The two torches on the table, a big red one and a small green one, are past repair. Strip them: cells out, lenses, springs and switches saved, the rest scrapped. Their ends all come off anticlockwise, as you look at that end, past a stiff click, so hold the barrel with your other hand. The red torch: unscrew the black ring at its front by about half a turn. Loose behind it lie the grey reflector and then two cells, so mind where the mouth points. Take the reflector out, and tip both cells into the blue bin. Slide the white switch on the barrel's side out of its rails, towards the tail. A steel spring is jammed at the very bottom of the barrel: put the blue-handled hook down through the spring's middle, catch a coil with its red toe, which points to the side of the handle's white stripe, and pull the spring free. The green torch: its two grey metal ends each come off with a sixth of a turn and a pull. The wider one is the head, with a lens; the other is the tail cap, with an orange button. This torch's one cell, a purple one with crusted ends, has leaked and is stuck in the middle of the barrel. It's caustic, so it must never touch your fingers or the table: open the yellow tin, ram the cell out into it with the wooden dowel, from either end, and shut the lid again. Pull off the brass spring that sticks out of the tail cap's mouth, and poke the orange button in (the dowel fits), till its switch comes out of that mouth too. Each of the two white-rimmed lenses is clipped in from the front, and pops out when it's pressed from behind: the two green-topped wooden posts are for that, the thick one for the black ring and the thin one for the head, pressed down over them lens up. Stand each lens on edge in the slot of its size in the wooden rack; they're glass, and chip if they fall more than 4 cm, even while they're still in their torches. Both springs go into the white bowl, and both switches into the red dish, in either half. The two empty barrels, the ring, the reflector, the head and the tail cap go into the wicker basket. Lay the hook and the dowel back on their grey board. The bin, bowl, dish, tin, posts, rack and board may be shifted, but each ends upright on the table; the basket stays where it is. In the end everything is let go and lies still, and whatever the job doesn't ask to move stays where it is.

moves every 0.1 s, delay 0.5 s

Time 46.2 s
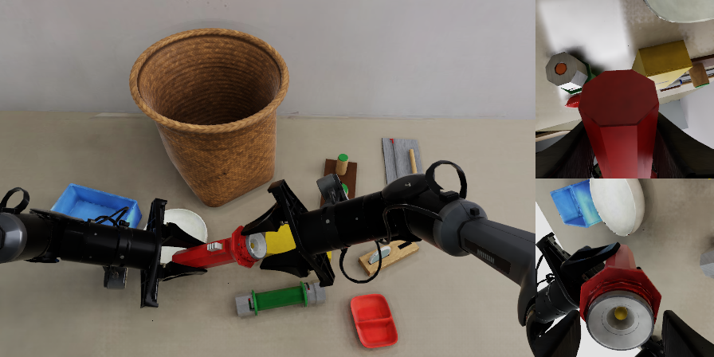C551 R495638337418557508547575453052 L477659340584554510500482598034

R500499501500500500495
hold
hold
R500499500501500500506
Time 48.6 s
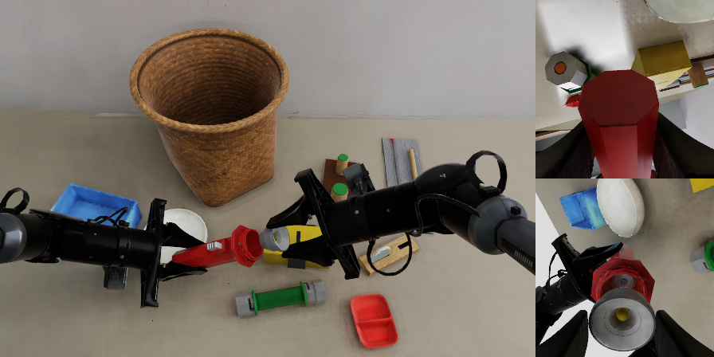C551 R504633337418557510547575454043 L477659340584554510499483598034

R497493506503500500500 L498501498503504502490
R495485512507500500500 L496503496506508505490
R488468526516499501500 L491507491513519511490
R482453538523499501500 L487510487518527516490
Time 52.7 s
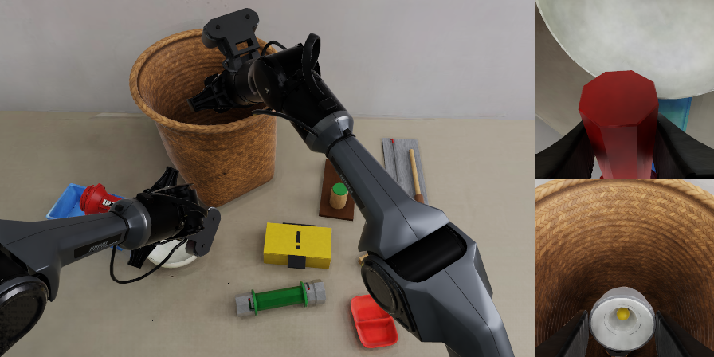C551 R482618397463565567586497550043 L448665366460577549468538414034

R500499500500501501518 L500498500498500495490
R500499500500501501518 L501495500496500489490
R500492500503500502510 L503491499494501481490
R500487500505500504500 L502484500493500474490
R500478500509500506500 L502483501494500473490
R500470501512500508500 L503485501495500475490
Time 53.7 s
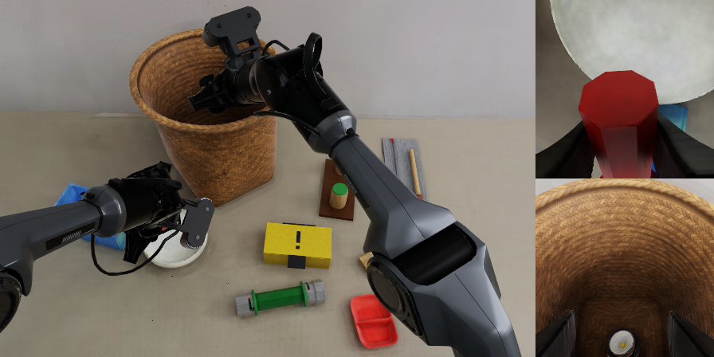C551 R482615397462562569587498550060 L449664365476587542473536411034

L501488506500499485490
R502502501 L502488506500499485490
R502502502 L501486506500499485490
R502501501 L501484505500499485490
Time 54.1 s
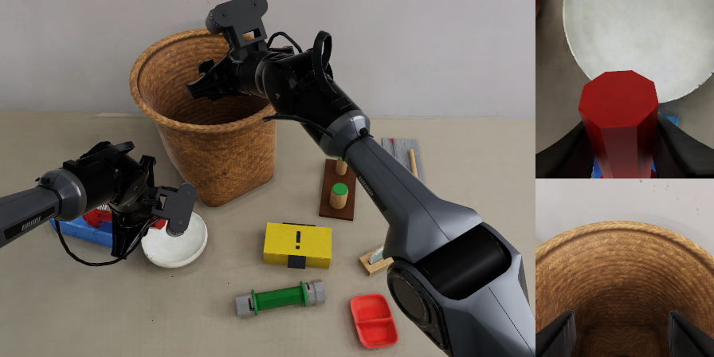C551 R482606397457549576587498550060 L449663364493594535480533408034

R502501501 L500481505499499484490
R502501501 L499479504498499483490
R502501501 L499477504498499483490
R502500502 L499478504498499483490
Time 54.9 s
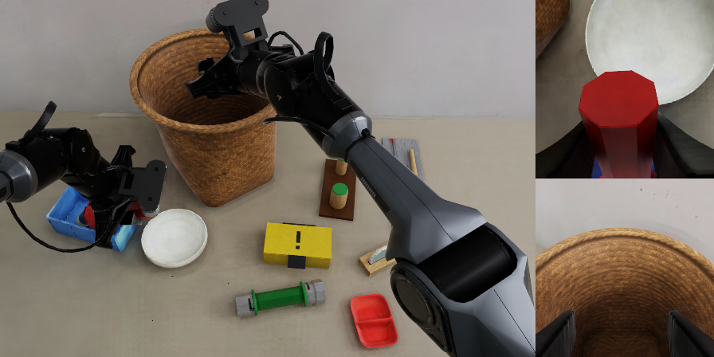C551 R482605397457547577587498550060 L448658365520594527490529405034

L503494501501498497490
L504494501501498497490
L503496500
L502497500
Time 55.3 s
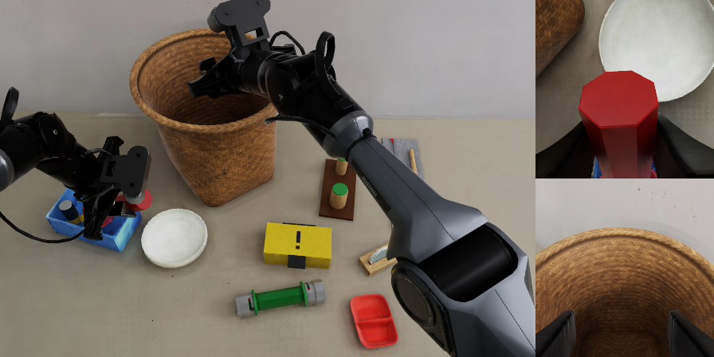C551 R482605397457547577587498550060 L447655366529592525492528404034

hold
R499502500
R500502500
R500503500
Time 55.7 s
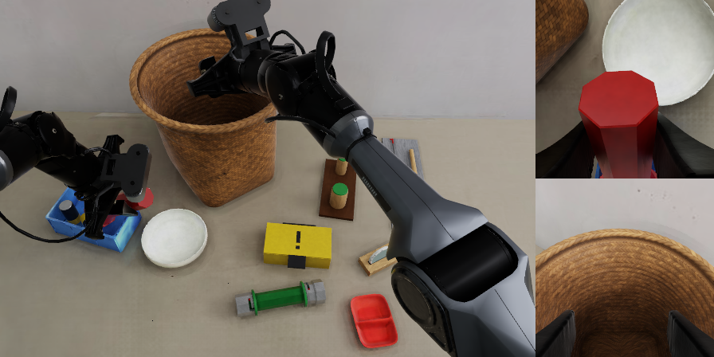C551 R482605397457547577587498550060 L448654366531592525494529404034

R500503500
R500503500
R500503500
R500503500
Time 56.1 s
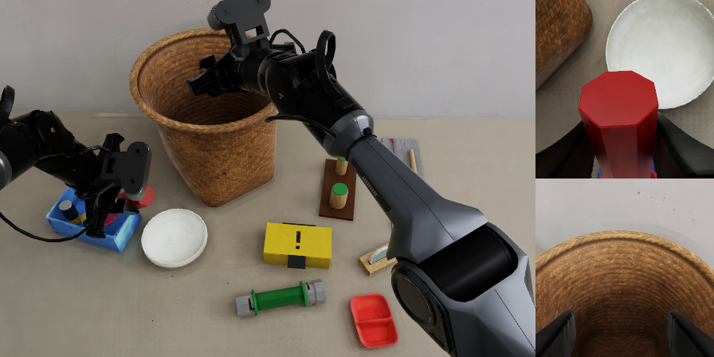C551 R482604397457547577587498550060 L448653366532591526495529404034

R500503499
R500502500
R500502500
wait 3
L499491500
L499482500
R501496491496501503500 L501474497500503503490
R501491483493501507500 L502469494500507506490
R504485463482504516500 L505479485501516515490
R505477447474506523500 L509491477502525522490
R510486438466510527500 L512504470502532529490
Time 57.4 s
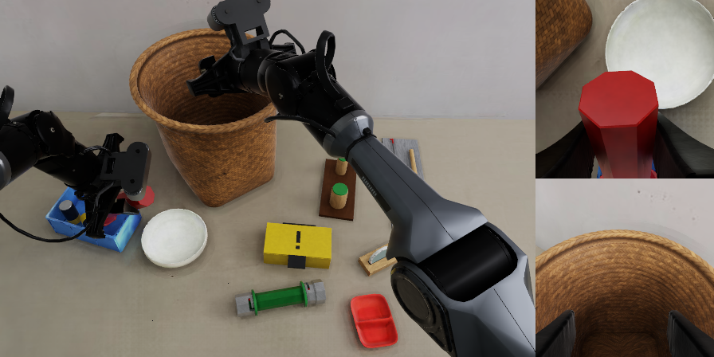C551 R482605397457547577587498550060 L448652366532591526495529405034

R514498436460513527500 L512511468503537534490
R517523440457515520492 L514518465501538538490
R519541443456515513492 L515521465501537539490
R519552443459512504474 L519523469502535540490
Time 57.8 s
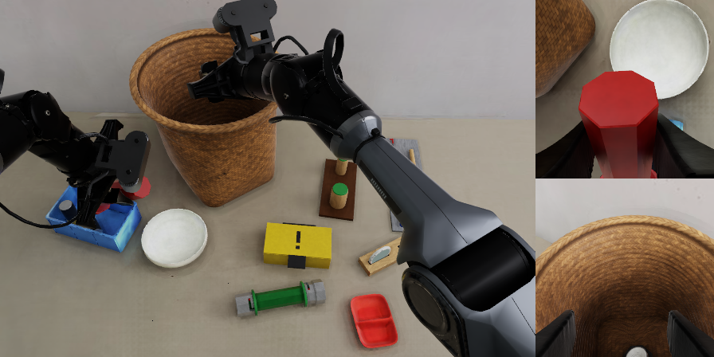C551 R483605390455553572588512547060 L449644363527593525483530406034

R518556442461510499478 L521523473504534540490
R515553445465507497483 L525519482507535538490
R512549447469505496493 L527517489509537536490
R505539464478503497500 L530510495511540532490
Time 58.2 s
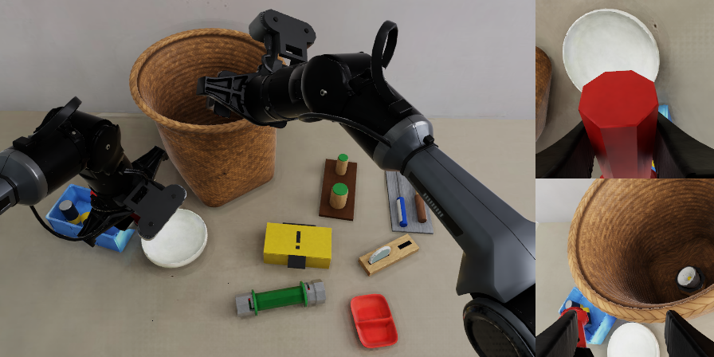C551 R487604373448564556585548524056 L453647354506597522444522420034

R499530479487502498500 L533505499511542530490
R496516491494501499500 L536500500511542527490
R496509495497500500500 L540497500511543526490
R496503497 L533497500508535521490
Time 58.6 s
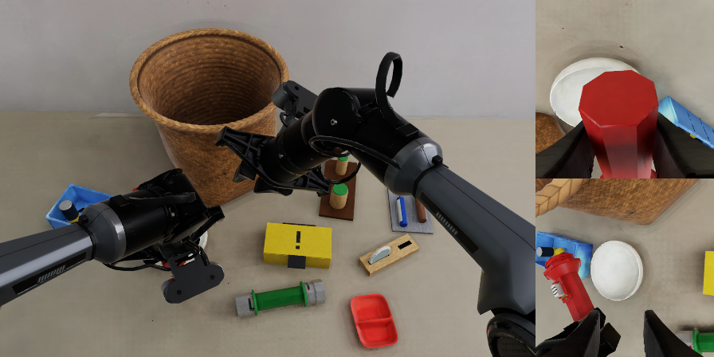C551 R492623355452583529585552489027 L462654343478592532412496452034

R496502498 L525498500507527517490
R497502498 L513500502504516511490
R497502498 L505501502502508507490
R497501498 L501502502501504505490
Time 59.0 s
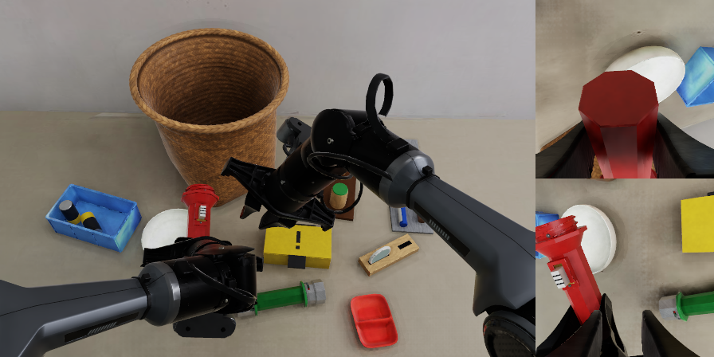C551 R494634346455589514585546477024 L472656341472579555404471493034

R498501499 L500503502501502505490
L500503502501502505490
L499502502501502504490
L499501502501502504490
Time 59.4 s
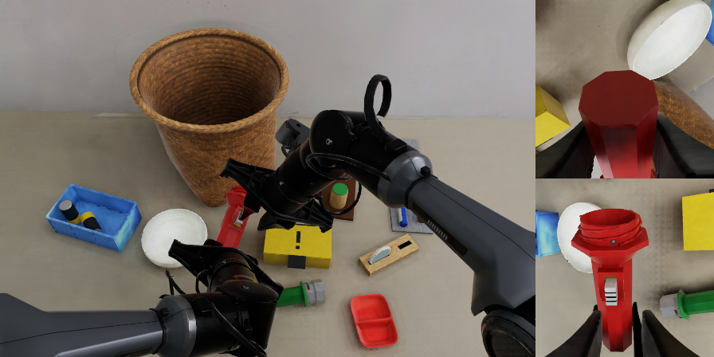C551 R494634346455588513585547477024 L482654340481570569412457520034

hold
hold
hold
hold
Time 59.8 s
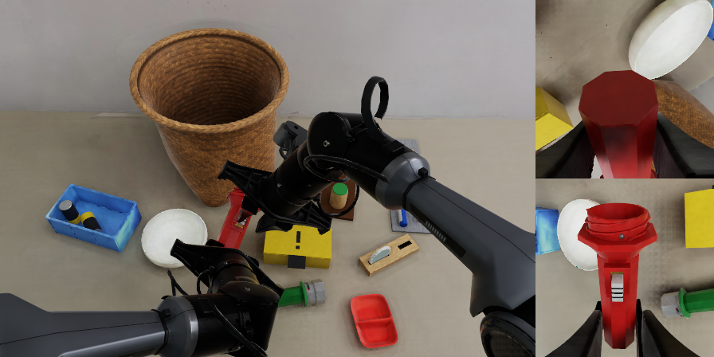C551 R493634345455589512585547477024 L482654340481570569413455522034

hold
hold
hold
R498503504
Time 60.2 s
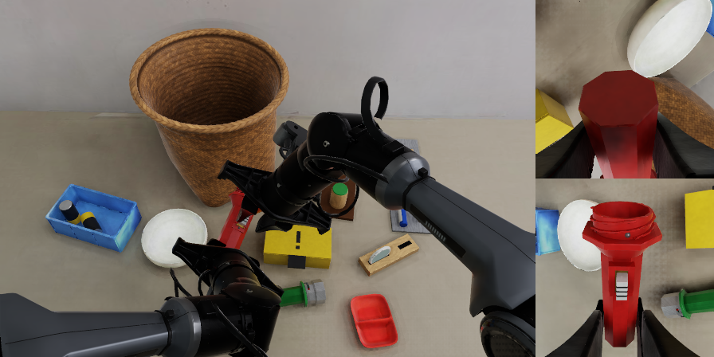C551 R493634345455588512585547477024 L482655341481569570415453523034

R497506507500500499500
R495508509
R493507510
R493506509
R494505508
R496502506
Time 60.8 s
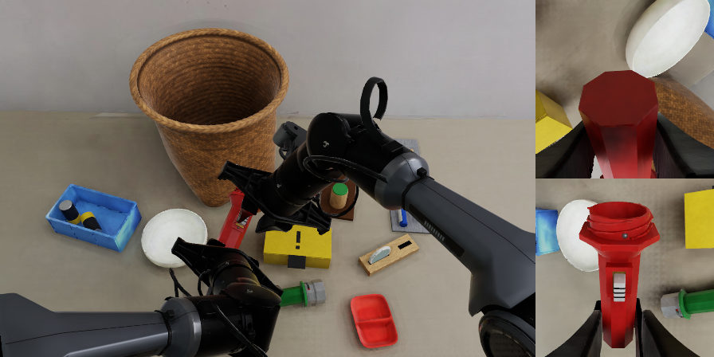C551 R493635346455589512586546476024 L482655341480569570415452523034

R497498505
R498496503
R498495503
R498496503502500500489
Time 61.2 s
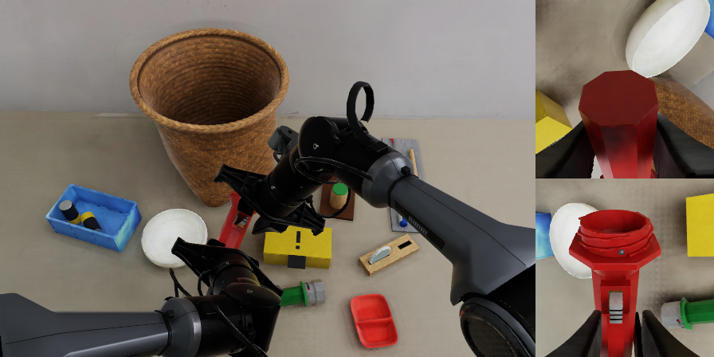C551 R491640348456589511586545476024 L482655341480569570415452523034

R498496503503500500489
R499496502502500500488
R500497502501500500493
R501498501
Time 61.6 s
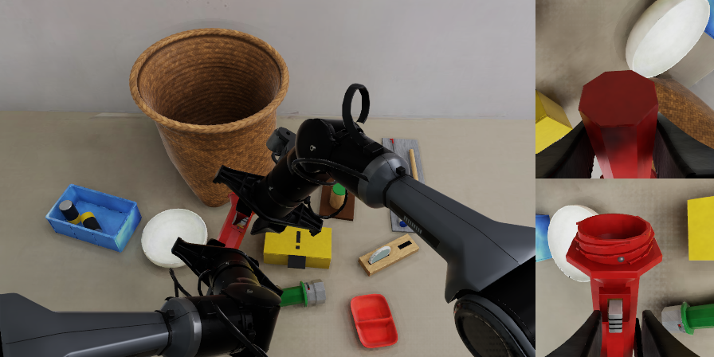C551 R491641348456589511586545476024 L482655341480569570415452523034

hold
hold
hold
R499500496
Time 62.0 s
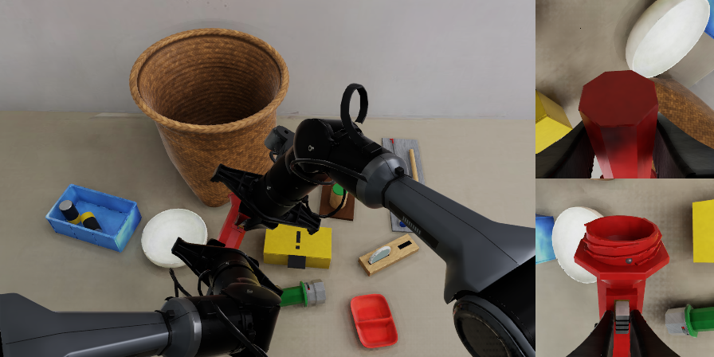C551 R490640349456589512586546476008 L482655341480569570415452523034

R497502491
R496503487
R495504484
R493505482
R492506478
R492505479498498500500
R492504480497497500500
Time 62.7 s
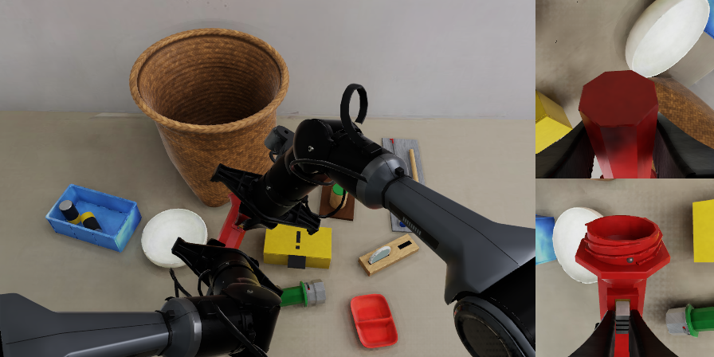C551 R490640349456589513585546476007 L482655341480568570415452523034

R492503482496497500500 L502499501
R493503482496497500500 L502499501
R493504482496497500500 L502499501
R493504482496497500500 L502499501
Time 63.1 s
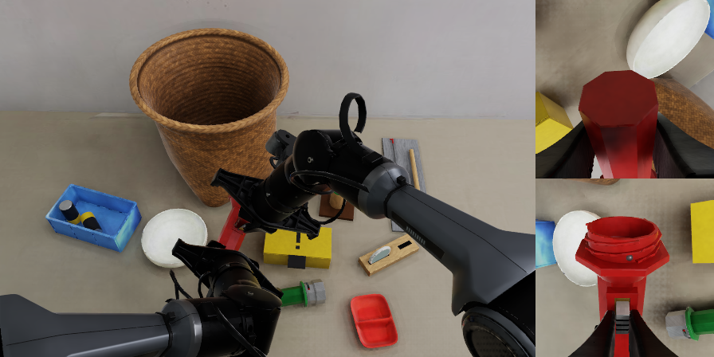C551 R490640348456588517585547476008 L482655340480569570416452523034

R493503483496497500500 L501499501
R493503483496497500500 L501499501
R493503483496497500500 L501499501
R491505479496497500500 L501499502
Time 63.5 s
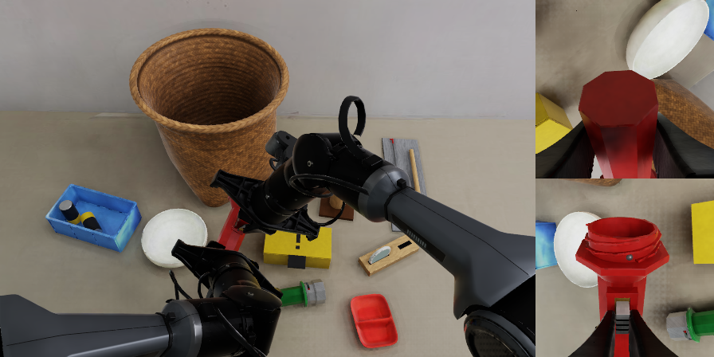C551 R490640348456588518585547476008 L482655340480569570416452523034

R489506475496497500500 L501499502
R489505475495497500500 L501499501
R490505476495497499500 L501499502
R491505476494496499500 L502498503
R491505477494496499500 L502498503
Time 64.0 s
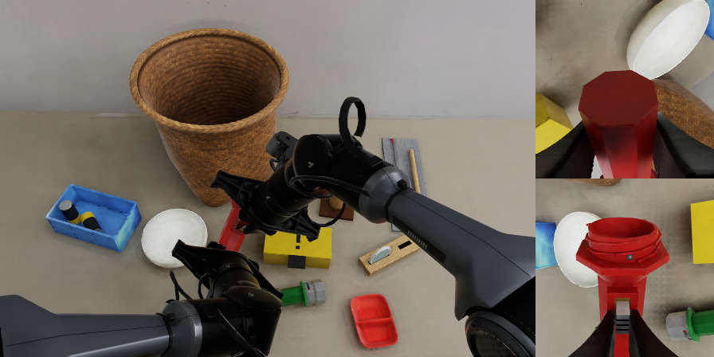C551 R490640348456588519585547476008 L482655340480569570416452523034

R491504477494496500500 L502498503
R491504477494496500500 L502498503
R492504478494496499500 L502498503
R495503484496497500500 L503498503
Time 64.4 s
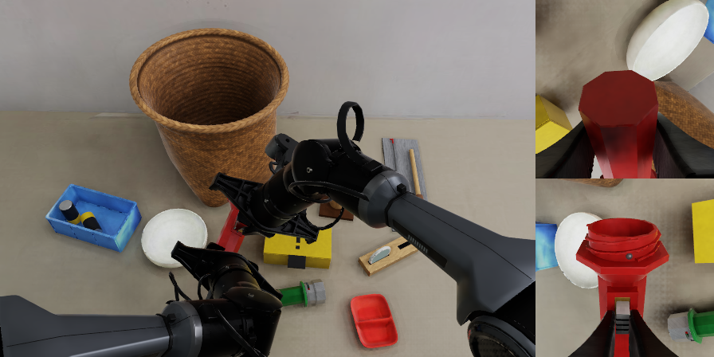C551 R490641347456588520584548476008 L481655340479569569415452523034

R500501497 L503498501
R504500506
R504499506
R503499506
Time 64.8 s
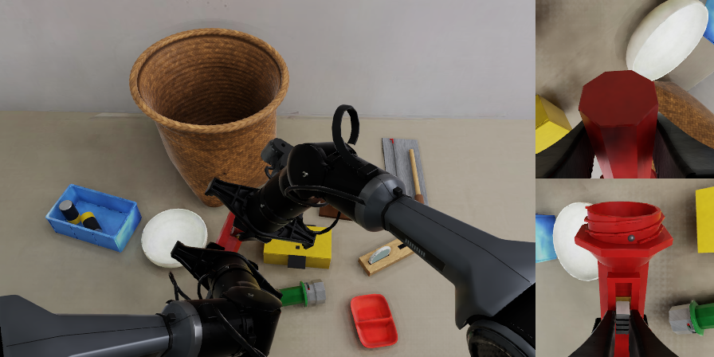C551 R488641345456588518585547476008 L481655340479569569415452522034

R503499506
R502499505
R501499504
hold
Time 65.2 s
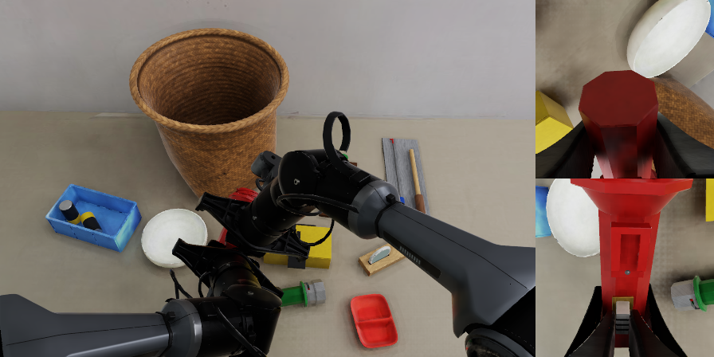C551 R486642339456589511586545477008 L482655340480569570415452523034

hold
hold
R503496503
R506491505
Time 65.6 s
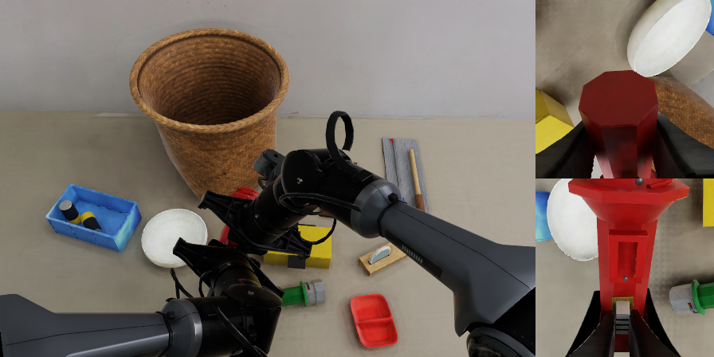C551 R487642340456589512586546477008 L482655341481569570415452523034

R513488504500500498500
R518485500
R531497497498500493500
R542510495497500489500
R554528493495501484500
R561539491494501481500
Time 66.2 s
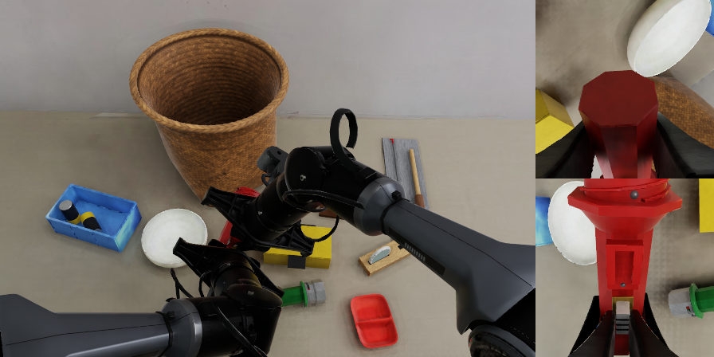C551 R487642341456589513586546476008 L482655341481569570415452523034

R565542487494500479500
R567541484493500479500
R567535479493501480500
R567531475493501481500
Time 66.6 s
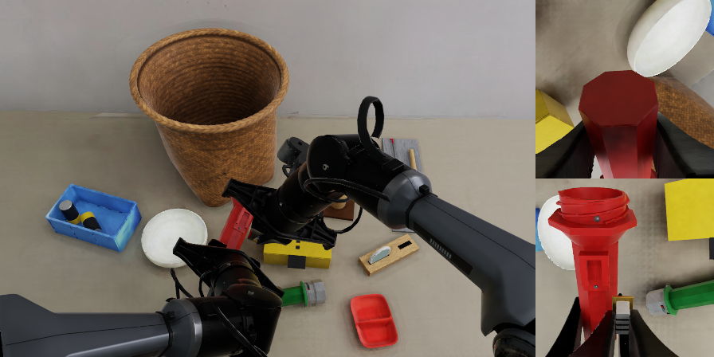C551 R497640341461591514588541475008 L482655341481569570415452523034

R560528475493502484500
R553527477494502486500
R536530484496502491500
R523532490497501494500
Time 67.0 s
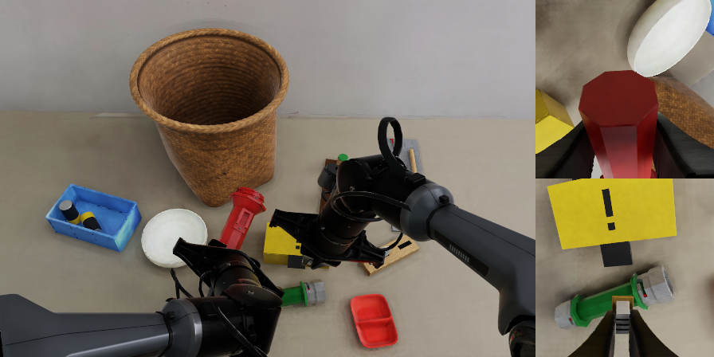C551 R518653337482598507594520471008 L482655341481569570415452523034

R511531496498501497500
R505531497
R503522497
R503513497
